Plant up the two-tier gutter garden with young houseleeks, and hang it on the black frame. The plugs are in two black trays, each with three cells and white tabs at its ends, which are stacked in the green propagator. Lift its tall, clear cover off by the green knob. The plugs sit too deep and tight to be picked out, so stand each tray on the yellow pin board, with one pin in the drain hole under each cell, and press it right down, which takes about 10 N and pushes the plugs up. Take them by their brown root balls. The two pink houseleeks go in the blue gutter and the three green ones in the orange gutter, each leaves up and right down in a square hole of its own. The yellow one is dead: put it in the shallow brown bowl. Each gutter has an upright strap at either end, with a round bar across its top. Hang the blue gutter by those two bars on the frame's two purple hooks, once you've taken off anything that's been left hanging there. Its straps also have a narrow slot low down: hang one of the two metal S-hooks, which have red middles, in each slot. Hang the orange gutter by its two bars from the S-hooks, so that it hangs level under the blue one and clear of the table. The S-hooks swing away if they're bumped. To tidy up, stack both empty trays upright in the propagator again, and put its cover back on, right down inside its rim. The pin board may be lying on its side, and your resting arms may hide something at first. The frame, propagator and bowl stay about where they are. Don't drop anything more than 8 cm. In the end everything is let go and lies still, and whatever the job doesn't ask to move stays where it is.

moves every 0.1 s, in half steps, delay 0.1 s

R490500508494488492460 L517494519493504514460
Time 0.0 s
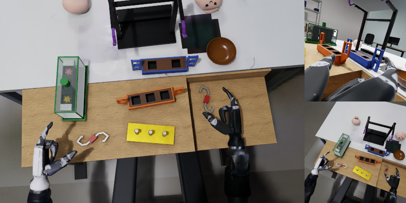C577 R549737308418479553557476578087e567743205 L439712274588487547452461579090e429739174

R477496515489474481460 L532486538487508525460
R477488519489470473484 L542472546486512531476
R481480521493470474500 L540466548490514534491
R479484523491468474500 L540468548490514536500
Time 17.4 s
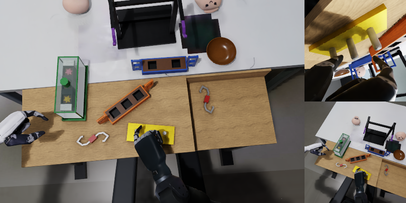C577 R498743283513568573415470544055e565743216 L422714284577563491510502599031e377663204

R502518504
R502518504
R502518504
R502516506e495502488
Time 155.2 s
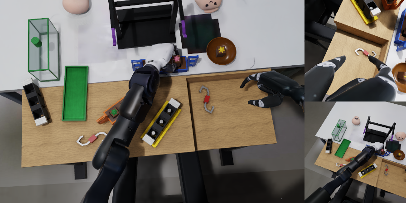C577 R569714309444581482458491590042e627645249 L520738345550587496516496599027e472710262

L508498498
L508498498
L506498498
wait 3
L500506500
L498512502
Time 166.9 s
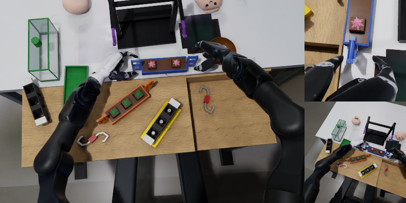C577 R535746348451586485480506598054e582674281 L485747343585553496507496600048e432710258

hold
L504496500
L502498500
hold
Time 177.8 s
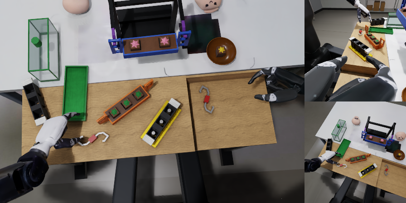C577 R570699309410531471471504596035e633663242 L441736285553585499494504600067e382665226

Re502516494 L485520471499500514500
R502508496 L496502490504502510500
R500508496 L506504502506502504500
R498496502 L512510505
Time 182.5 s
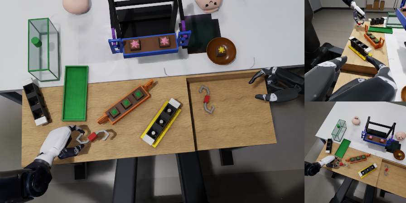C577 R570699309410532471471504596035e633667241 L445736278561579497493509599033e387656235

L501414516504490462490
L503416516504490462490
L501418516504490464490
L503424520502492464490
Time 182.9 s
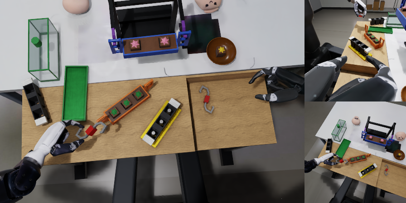C577 R570699309410532471471504596035e633667241 L448721280580560501490512599033e384651226

L505428524502492462490
L508444534504492464490
L512460541504492464490
L513486555500492464490e503546526
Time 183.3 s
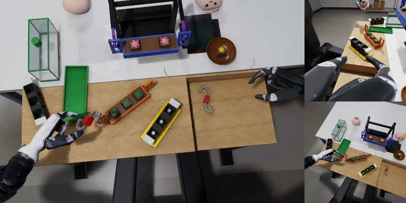C577 R570699309410532471471504596035e633667241 L450707286593536506488514598033e383650223

L517508565498496464490e508564540
L508528538495498478490
L508546534493498484490
L514536553495498478490
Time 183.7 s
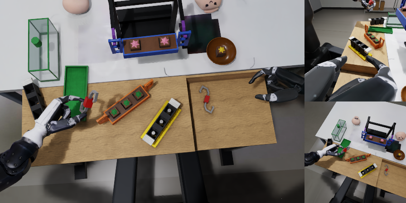C577 R570699309410532471471504596035e633667241 L452706297598516510487517598033e384659229

L517538567497496476490e518590535
L514536537497498484490
L511552531491498484490
L512548547493498480490
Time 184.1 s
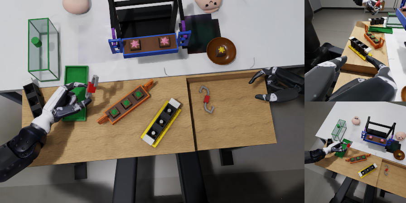C577 R570699309410532471471504596035e633667241 L454709307599502512488518598033e387670235

L515540565499496476490
L518534539499498484490
L518544537495498484490
L518536553497498476490e543584520
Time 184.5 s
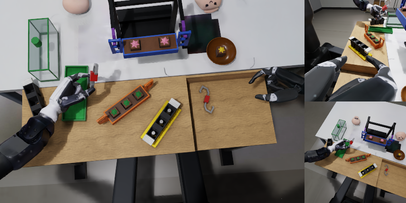C577 R570699309410532471471504596035e633667241 L455713317599491515488520597033e391681239

L517538567497496474490e557596527
L518540537495498482490
L522548537495500484490
L520538553497498478490
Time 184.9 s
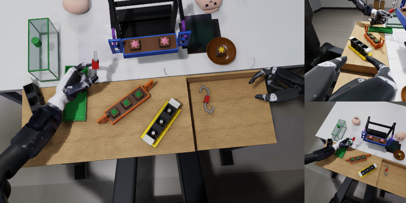C577 R570699309410532471471504596035e633667241 L456717327596477517488522597033e398694242

L521534571499496474490e588580536
L528526543499500484490e569564519
L536536536495498484490
L538536542497500482490
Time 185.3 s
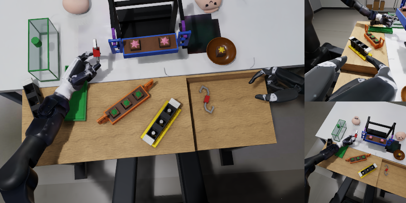C577 R570699309410532471471504596035e633667241 L458722339591463518490524597033e412706248

L552520537499498486490
L567506521500500494490
L564496509
L540496508e526518499
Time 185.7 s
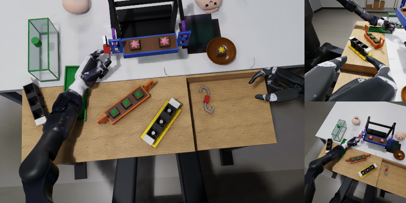C577 R570699309410532471471504596035e633667241 L464726344588457520491527596033e422710253

L530496503e518520493
L526502499
L526508493
L516504495
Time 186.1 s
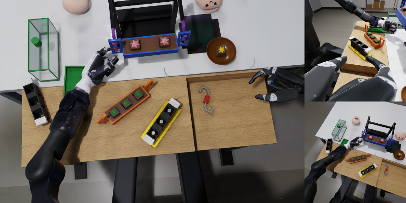C577 R570699309410532471471504596035e633667241 L470724345588456519491525596033e426713253

L506500492
L502500490e495516482
L499498486e491518478
L493500486
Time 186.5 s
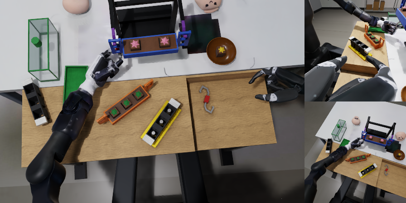C577 R570699309410532471471504596036e633667241 L474724343589457517493525597033e426714252

L497504488
L492504496
L492504500
L494504502
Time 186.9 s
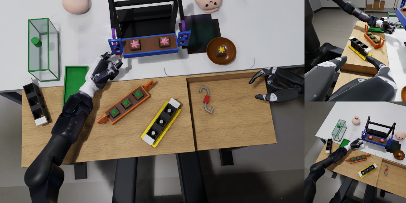C577 R570699309410532471471504596036e633667241 L474724341588456518493526596033e424716249

L496504502
L496502502
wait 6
L502498498494498500490
L506498496490494502490
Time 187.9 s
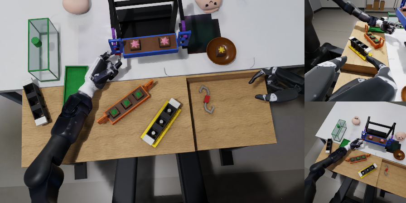C577 R570699309410532471471504596036e633667241 L473724342588457520491527596033e424716249

L508494492492496502490
L506494490494498500490
L502496490
L501496488e497514484
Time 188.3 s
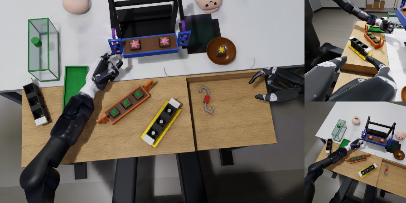C577 R570699309410532471471504596036e633667241 L474723341588459525488531594033e421716247

L501496484e495516480
L503496478
L509498476
L503496478
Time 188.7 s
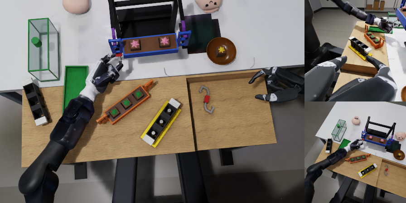C577 R570699309410532471471504596036e633667241 L474722338587458525488532594033e420718245

L501498484
L501500488
L501508488502500500490
L503510486504500500490
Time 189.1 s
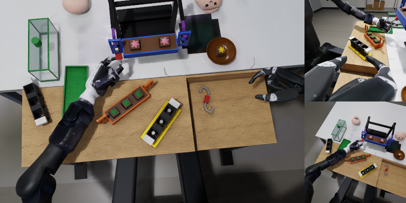C577 R570699309410532471471504596036e633667241 L475721336587459525488532594033e418718243

L502508490
L504508494502502500490e512518491
L504506496504502498490e516518491
L506514496504502496490
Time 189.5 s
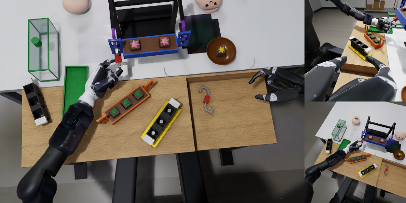C577 R570699309410532471471504596036e633667241 L474723334588460524487529595033e419720241

L510520496504502498490
L508516498506502498490
L508510498
L508506498e516514495
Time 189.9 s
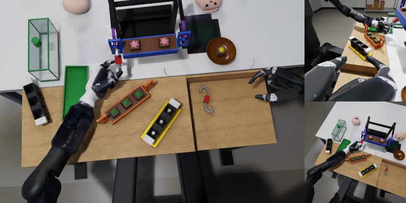C577 R570699309410532471471504596036e633667241 L474725334588458522488525596033e421722241

L508504498e512512495
L510502496
L510502496
L506502496
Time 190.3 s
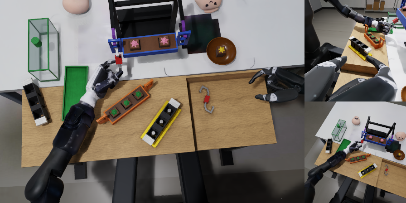C577 R570699309410532471471504596036e633667241 L474726334588459522487525596033e423723240

L504500498
hold
hold
hold
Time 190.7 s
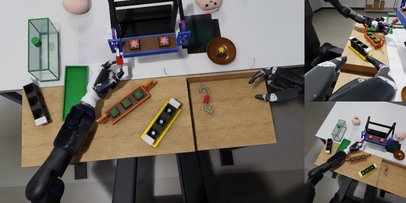C577 R570699309410532471471504596036e634667241 L475726334588458522488525596033e423723240

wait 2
R497502472512494495540 L500500500500500500540
R495502442527486487540 L500500500500500500540
R499502428531484483520 L482504497500500500540
R505502432529488483506 L462506492500500500520
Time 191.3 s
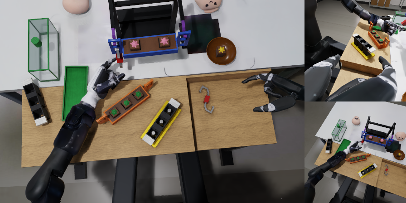C577 R568699303413538469465497594071e635666238 L475726334588458522488525596058e423723240

R503504442529488483500e520494451 L445508485500498502511
R500506450531488483500e516502457 L431506483500496504505e467502468
R500520458523490485500 L430496467e458504454
R502526464517490485500 L436490451
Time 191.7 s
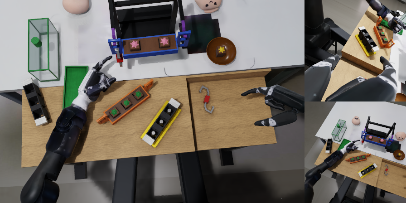C577 R567699292422557473454477586074e639664229 L466726331588457521489525596074e419723236

R499510478519492489500 L446492449
R497504486520492491500e505512482 L440490449
R497506488521492489500e505518484 L438486447
R495518484516492491500 L435484445
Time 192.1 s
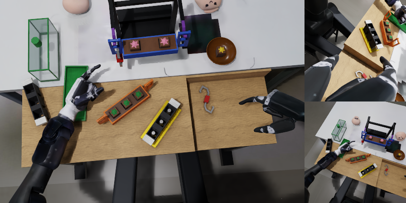C577 R566700288430568479446469578074e640664226 L458722322588456520490525596074e410723227

R493524482515492489500 L435486445
R492514490519492489500 L437486443
R492506492520492491500 L439484441
R492508494520492491500e500524492 L439484441
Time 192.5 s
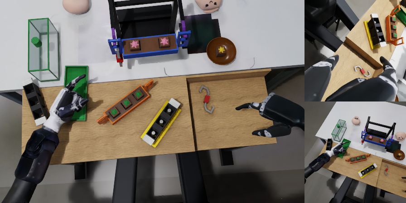C577 R565704286437576484439464571074e640665225 L447718312587456521489525596074e401719216

R492510496521490489500e500528494 L441484441
R490522492516492491500 L441484441
R492518492508494494500 L462492462
R490510498516492493500 L481500483
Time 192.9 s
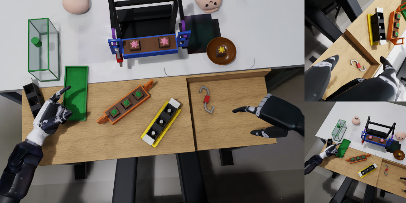C577 R564705286444582492432460561075e640668224 L439714303587456522489525596074e394714206

R490512502529490485500 L494500496
R486514499531488485500
R486516499531488485500
R486516501531488485500
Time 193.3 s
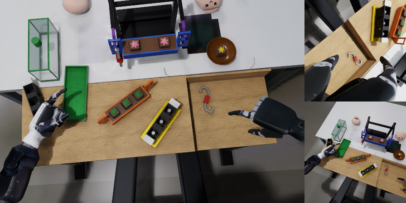C577 R563708286454589505423457547075e640671224 L436715301588458523488526596074e392713204

R484514499529488485500
R484514501529486485500
R484514501531486485500
R484518503531486485500
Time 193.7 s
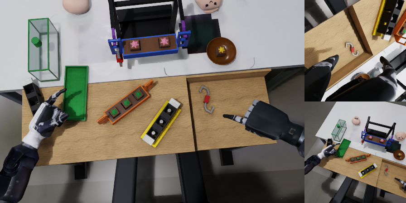C577 R561712287465591522414459530075e639674225 L436714301588458522488526596074e392712204

R482520503531486485500
R482524507531486485500
R482526509529486487500e493508516
R481532513529486487500e491506522
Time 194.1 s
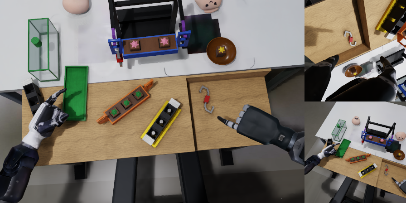C577 R559716288473588538407465515075e638678225 L436714301588458522488526596074e392712204

R485528523533484484500
R482532537529484487500
R480552541523484489500
R480544533514488493500e480516539
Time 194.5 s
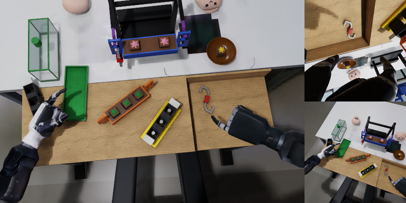C577 R557724293478580555403476496075e636682230 L436714301588458522488526596074e392712204

R480544533508490496500e480506545
R487536553514490493500
R491538566514492493500
R486530537506494498500
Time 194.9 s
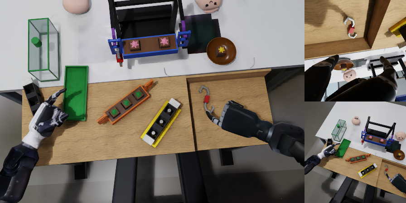C577 R555735301479577560402483487075e631686237 L436714301588458522488526596074e392712204

R484536533504492496500e474504543
R486546541508488494500e468502551
R489544562512490493500
R486518549510494496500
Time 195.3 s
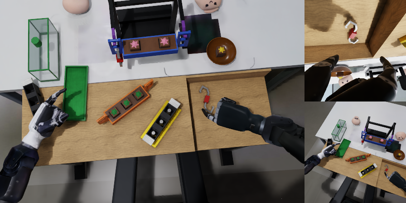C577 R554745307478577560403487481075e626689244 L436714301588458522488526596074e392712204

R482530539508494496500
R484546541508490494500
R486552547508490494500e452514550
R482534535506492496500e460504544
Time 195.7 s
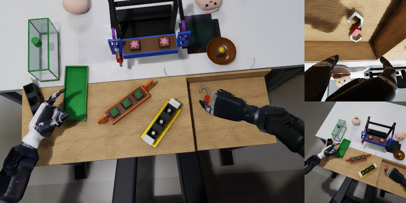C577 R554753315478574564403493475075e620693250 L436714301588458522488526596074e392712204

R482518535506496498500
R484516533506496500500
R491526524
R489526516
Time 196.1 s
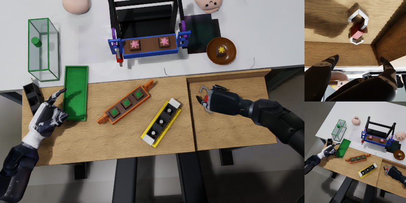C577 R552759321477572565404495472075e613695256 L436714301588458522488526596074e392712204

R489520514502498498500
R492516510
R494514510
R496514508e483500515
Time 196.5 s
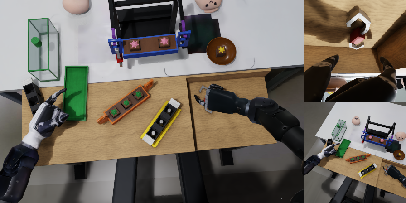C577 R551763323477572566404496471075e609698258 L436714301588458522488526596074e392712204

R496514508502498498500e483498515
R493506514
R495498514
R496498506
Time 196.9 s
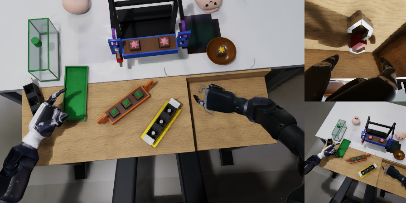C577 R551766324478572566405497470075e607699260 L436714301588458522488526596074e392712204

hold
hold
hold
R498510506
R496520510
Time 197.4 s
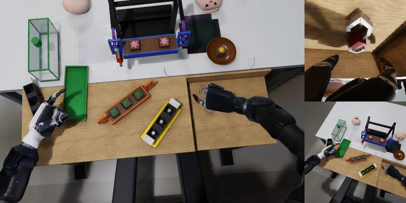C577 R550766325477572566405497470075e606699260 L436714301588458522488526596075e392712204

R494520508
R492520504
R494518504
R496518504
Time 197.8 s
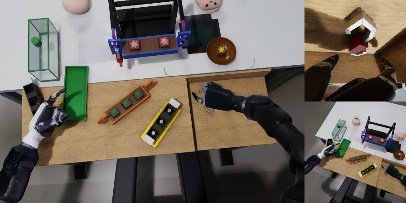C577 R550768327477571566404497471075e602701261 L436714301588458522488526596075e392712204

R494518504
R496518502
R496518502
R496512500
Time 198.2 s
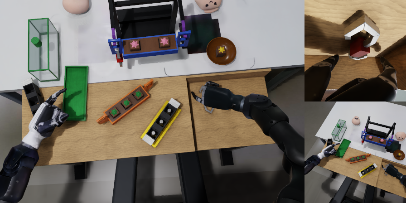C577 R550771328477571567404497471075e599703262 L436714301588458522488526596075e392712204

R496508498
R498504496
R502504498
R502504498
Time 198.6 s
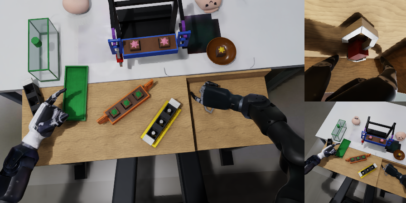C577 R549772328477571566404496471075e598704263 L436714301588458522488526596075e392712204

R502504498
hold
hold
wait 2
R498500498500498500460
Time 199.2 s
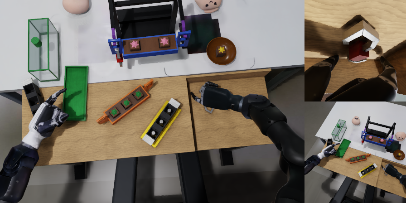C577 R549772328477571566404497471075e598704263 L436714301588458522488526596075e392712204

R496500496500498500460
R498500498500500500460
R500500500500500500464
R500500500500500500471
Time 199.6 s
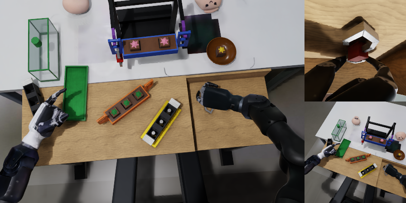C577 R549772328477571566405497470033e598704262 L436714301588458522488526596075e392712204

R500500500500500500471
R500500500500500500471
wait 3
R502468500
R504438500
R508414510492510506490
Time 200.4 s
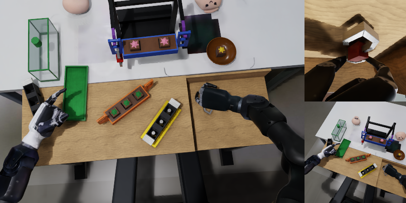C577 R547771326476572565405497469033e600702262 L436714301588458522488526596075e392712204

R515400529484520509490
R509402530479522511490
R505406530479524513490
R501416528477524513490e515436519
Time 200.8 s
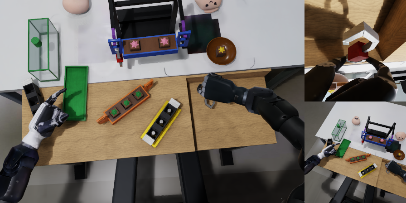C577 R548755330479579558402487483033e607693263 L436714301588458522488526596075e392712204

R499428526477524513490e509436522
R497432530479522511490
R493436530479522513490
R491454524477524513490
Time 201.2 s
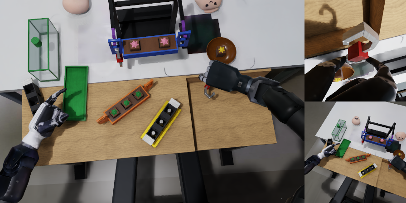C577 R547744333481586547403477502033e608684266 L436714301588458522488526596075e392712204

R489462522475524513490e489464518
R485468517475522513490e485462521
R485462525479522511490
R483462529479524513490
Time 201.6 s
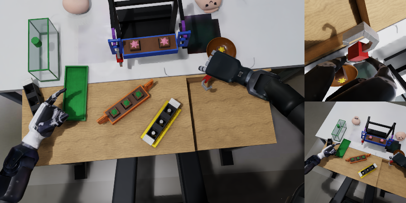C577 R546738336480593531408471526033e607679269 L436714301588458522488526596075e392712204

R485474525477524513490
R489484514488514509490
R492490508
R496496502e496490504
